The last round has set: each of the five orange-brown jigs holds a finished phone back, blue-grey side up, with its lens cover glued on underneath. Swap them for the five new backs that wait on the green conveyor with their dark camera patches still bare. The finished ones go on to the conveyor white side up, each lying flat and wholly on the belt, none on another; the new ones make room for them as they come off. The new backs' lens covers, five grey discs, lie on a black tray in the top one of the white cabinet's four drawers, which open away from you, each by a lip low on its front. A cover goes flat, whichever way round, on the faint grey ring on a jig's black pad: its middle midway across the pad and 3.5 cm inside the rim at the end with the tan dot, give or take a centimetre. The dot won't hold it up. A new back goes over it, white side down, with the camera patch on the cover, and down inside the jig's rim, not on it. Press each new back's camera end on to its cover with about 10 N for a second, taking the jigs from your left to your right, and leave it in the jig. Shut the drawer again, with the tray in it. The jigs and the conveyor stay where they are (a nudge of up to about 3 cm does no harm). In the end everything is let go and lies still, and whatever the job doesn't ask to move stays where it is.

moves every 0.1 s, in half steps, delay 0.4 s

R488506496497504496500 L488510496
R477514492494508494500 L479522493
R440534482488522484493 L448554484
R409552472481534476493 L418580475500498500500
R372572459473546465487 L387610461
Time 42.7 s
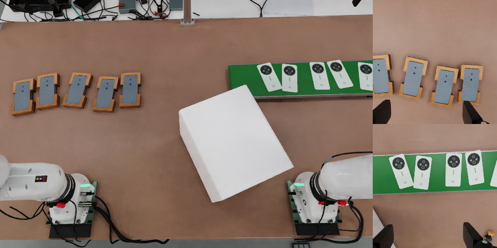C570 R638638399498600492600502501089e630595290 L367653413503600505599496511090e365596291

R354584452467552460494 L372626448499498502500
R347590451464556456487 L366632438
R351590453465558454493 L367632434502498501500
R355588457465560454487 L369630435
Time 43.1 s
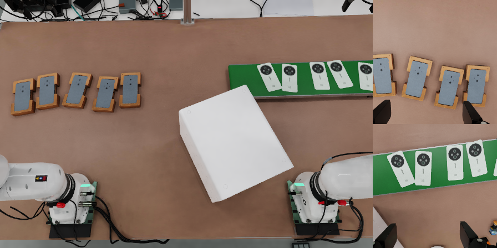C570 R629643396502599486599497490082e628595292 L360661412503600503599497513090e364596290

R355582462465560454494 L371628436501500503500
R351580466464562456487 L374628440
R341580468465562459493 L372630446499500502500
R336580467464564461487 L370634451
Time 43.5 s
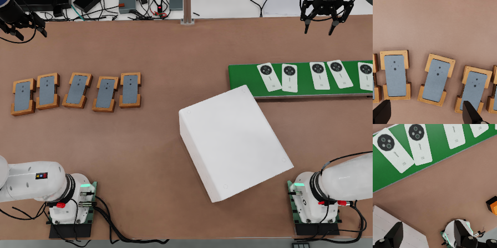C570 R603658387515593466590473465069e621598299 L338682406502600502599497516090e361595289

R334578467464564461494 L367638457499498502500
R334578467464564461487 L368640459
R334576467466564462493 L368640462500498500500
R341576468466560462487 L374638465
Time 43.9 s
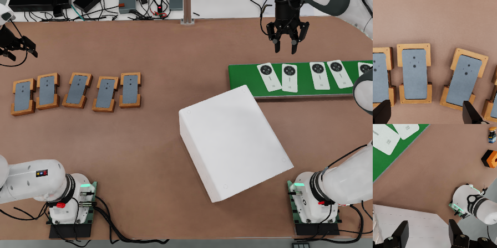C570 R580672379521581445567447447055e612608314 L318702397502600501598498517090e357596290

R346574466468558463494 L376636468500498500500
R369566460470548466491 L395630476
R390558455475538471500 L411622484
R424542460483524477500 L437602498
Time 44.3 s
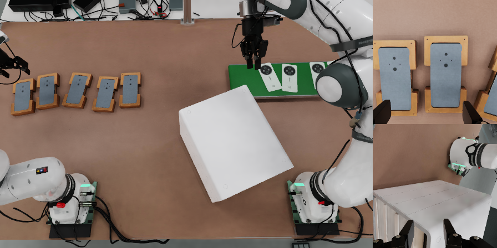C570 R558684373514567427539429442042e603622327 L299721390500600500598500519090e352599297

R448528461488516484500 L460584508
R470512471494508490500 L479556514
R484502475497506494500 L492534516
R491494484497504496500 L496514516
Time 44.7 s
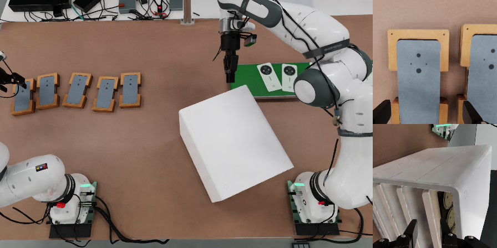C570 R535699365503551414508414450033e595637334 L281743383500600499598500521090e343608308

R492490489 L497502514
R493486492 L498496512
R492486494 L499496511
R492486494 L499498511
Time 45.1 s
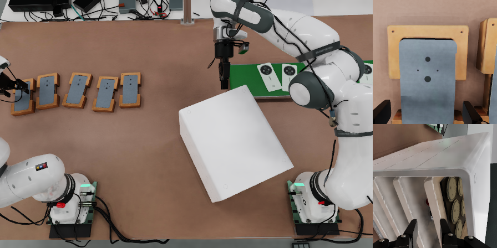C570 R531703361503547412503412453033e593640334 L278753382499600498598501521090e340613314

R492486494 L498498508
R495488493 L500500504
R498490495 L499500502
R500492496
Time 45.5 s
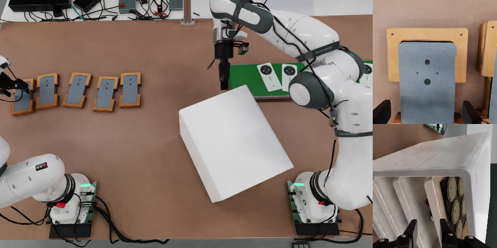C570 R531703361503547412502412453033e593640334 L278754383500600498598501520090e339613315

R500496496
hold
hold
hold
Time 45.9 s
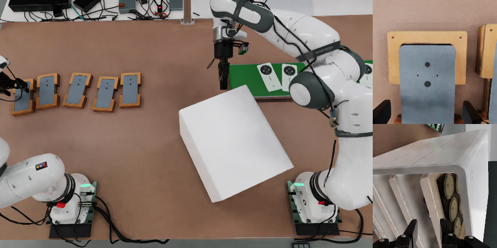C570 R530702360502547412501412453033e593639333 L277753384500600500598500520090e339614314

hold
hold
hold
hold
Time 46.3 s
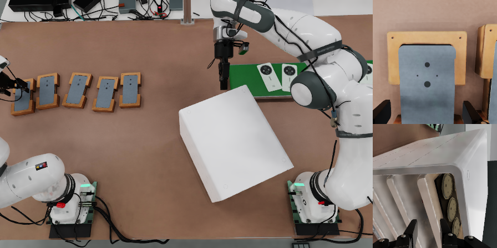C570 R530701360502547412501412453033e593638333 L277753384500600500598500520090e339614314

R502504496 L500504500
R505506491 L500506500
R512512477 L500516500
R519516460 L500524500
R525520448 L500528500
R532520440 L500528500
R533520447 L498522499
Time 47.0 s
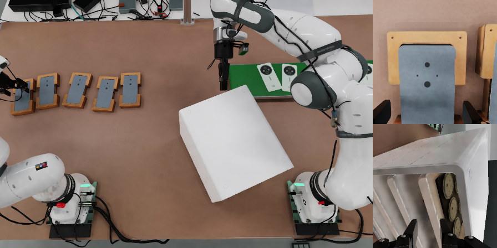C570 R530702359502547412500412453033e593637332 L277754384500600500598500520090e339614315

R529522459 L498514499500498500500
R522520475 L497506501
R516522488503496504500
R511518497503494504500
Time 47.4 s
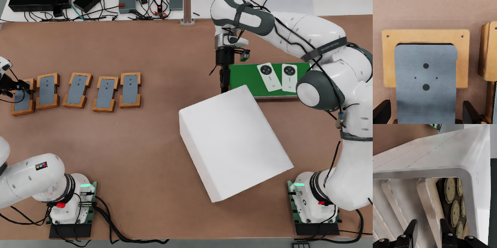C570 R532705353501546411499411454033e594631329 L278757384500600500598500520090e338615316

R509514500503494504500
R508510502503494504500
R508508502503494504500
R508508502503494504500
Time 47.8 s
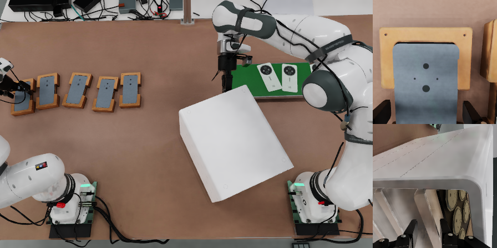C570 R534708349500546411498411454033e596627327 L278759384500600500598500520090e338616317

R508508502503494504500
R508508502503494504500
R508508502504494502500
R508508502502494501500
R508508502
R508508502
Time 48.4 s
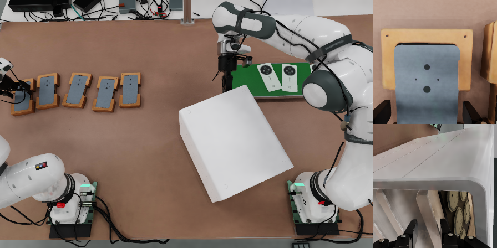C570 R534708349500546411499411454033e596627327 L277759384500600500598500520090e338616317

R505506503
R505506503
R505506503
R505506503 L500500500500500500491
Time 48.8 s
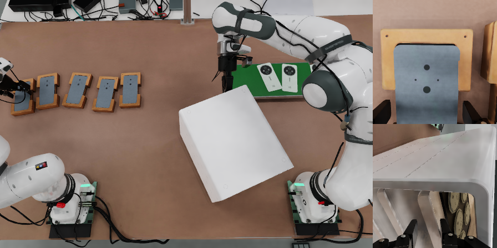C570 R534708349501546411501411454033e595627327 L277759384500600500598500520090e337616317

R505506503 L500500500500500500491
R505506503 L500500500500500500487
R505506503
R505506503 L500504500
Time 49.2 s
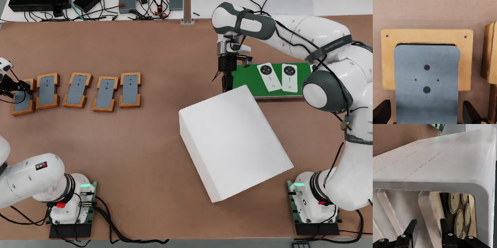C570 R534709349501546411501411454033e595627327 L277759384500600500598500521089e337616317

R505506503 L500508500
R505506503 L500510500
R505506503 L499514502
R505506503 L499514502500500500490
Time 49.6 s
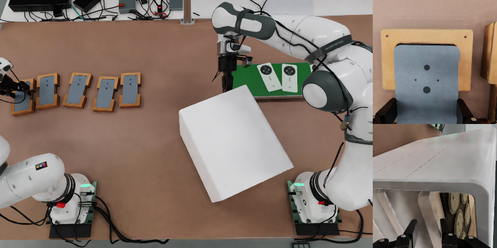C570 R534709349501546411501411454033e595627327 L277759384500600500598500521076e337616317

R505506503 L499514502500500500490
R505506503 L501514503500500500491
R505506503 L504514502498502499492
R505506503 L504514502498502499492
R505506503 L504514502498502499492
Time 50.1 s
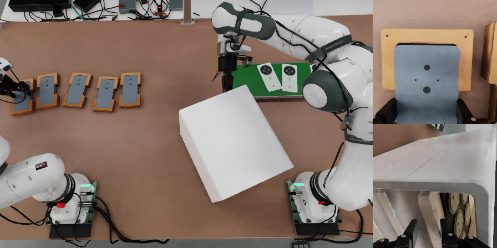C570 R534709349501546411501411454033e595627327 L277759384500600500598500521074e337616317

R505506503 L504514502
R505506503 L504514502
R505506503 L504514502
R505506503 L504514502
R503506506503498499500 L504512502
R502506510505498498500 L504508502
R497506519510496498500 L504498502
R491506529514496499500 L504488502
R485506546521494500500 L504474502
R478506559527492501500 L502458501
R471506573532490503500 L503442499
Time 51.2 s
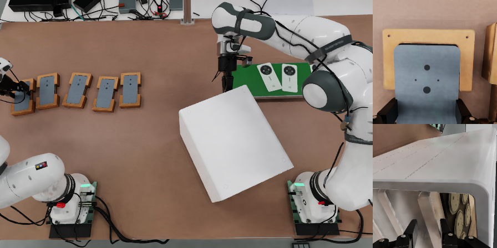C570 R534709349502547412501412453033e595627326 L277759384500600500598500521073e337616317

R465504583537488504500 L503430495
R461504590540486505500 L506422489
R456504596542486506500 L506422485
R453504597542486506500 L517422484498502499490
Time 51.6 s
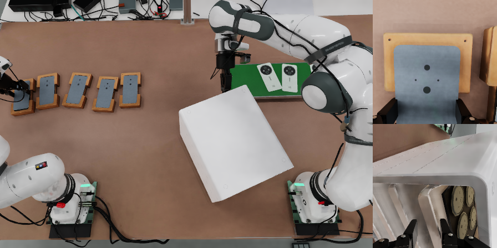C570 R533709353505555417503416445033e594626326 L277757385501600500598499521073e337616316

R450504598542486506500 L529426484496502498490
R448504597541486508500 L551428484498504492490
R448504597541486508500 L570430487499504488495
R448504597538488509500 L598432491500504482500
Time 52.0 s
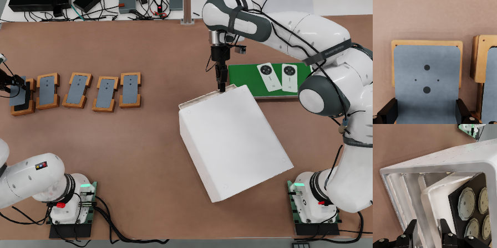C570 R529708364509572431510430429033e591627324 L277748387502600501598497521073e339612313

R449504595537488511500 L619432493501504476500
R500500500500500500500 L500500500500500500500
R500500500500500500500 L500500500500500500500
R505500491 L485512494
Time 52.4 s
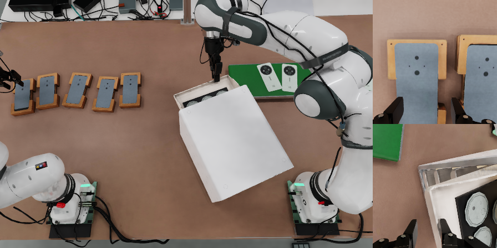C570 R523708377511586450519449416033e589627322 L283739387507600501598493520064e341608309

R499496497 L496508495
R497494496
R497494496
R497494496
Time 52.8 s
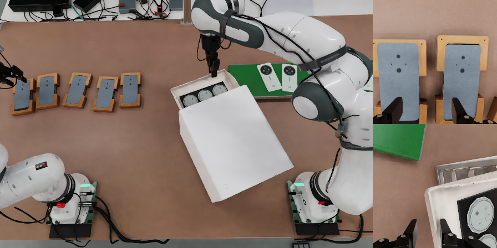C570 R521709382512590458523457413033e587627322 L289735389512599502597487521065e343606306

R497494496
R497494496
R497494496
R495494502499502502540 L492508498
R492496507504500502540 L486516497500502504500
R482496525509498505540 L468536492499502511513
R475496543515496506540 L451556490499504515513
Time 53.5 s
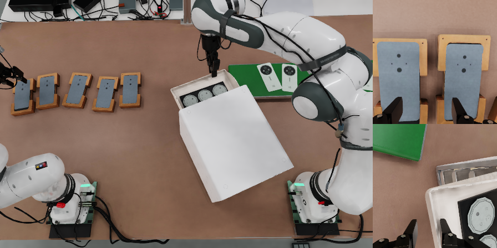C570 R521709383512590458523457413033e587627321 L289735388513599501597487521065e343607307

R465498561523492508528 L442574485497504519520
R460500576529490509515 L439584483494506520508
R456504583531488510500 L451584485496506516511
R454508587534488509500 L463578489497506514500
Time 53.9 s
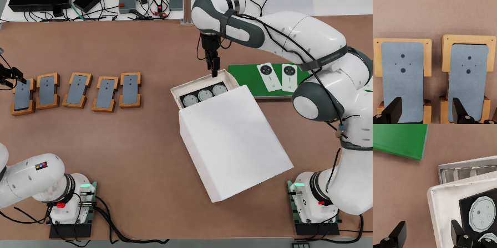C570 R520708384510591460523459412068e587627321 L286737388511599502597489522072e342608308

R454512587532488508500 L476560494497504510500
R454514587532488508500 L486544497499504506500
R459514578528488506500 L491522500498504504500
R464514572526488507500 L493508501
